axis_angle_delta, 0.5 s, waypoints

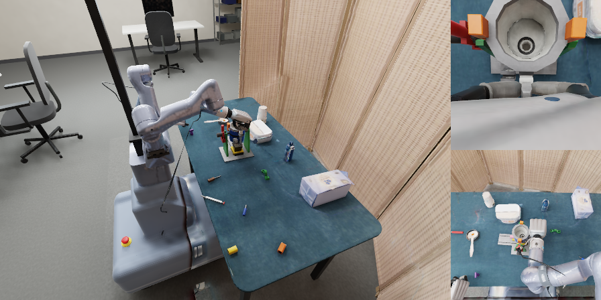R 442 -45 210, 2 27 -96, 100 -3 1, 10, tips -5 112 102, -24 126 131, -28 82 82, -48 88 81, -64 89 70. L 175 385 35, 34 62 -71, 88 -48 1, 35, tips -16 104 110, -2 134 136, 8 89 66, 27 85 67, 45 85 61. Camera 66 -923 873, 24 73 -65, 95 -32 -1

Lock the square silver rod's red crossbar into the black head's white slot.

right position: -0.2 -0.3 -0.2; rotation: -0.58 0.80 0.17 1.0; gripper: 0.0; thumb: 0.0 0.0 0.0
left position: 0.0 0.0 0.0; gripper: 4.2; thumb: 0.0 0.0 0.0; ring: 0.0 0.0 0.0
